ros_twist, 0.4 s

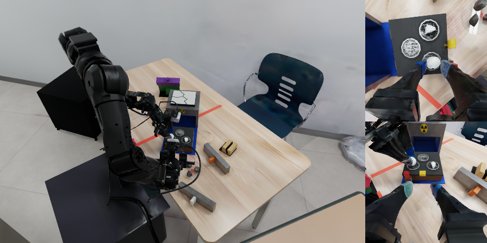R 193 -188 86, 59 72 -37, 77 -63 0, 35. L 230 -85 68, 32 -34 -88, -72 -69 1, 27. Camera -124 -718 825, 41 61 -68, 83 -56 0

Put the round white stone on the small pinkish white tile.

right_twist: {linear: {x: 0.000, y: 0.000, z: 0.000}, angular: {x: 0.00, y: 0.00, z: 0.00}}
right_gripper: {position: 0.036}
left_twist: {linear: {x: 0.005, y: 0.195, z: 0.056}, angular: {x: 0.01, y: -0.02, z: -0.02}}
left_gripper: {position: 0.000}
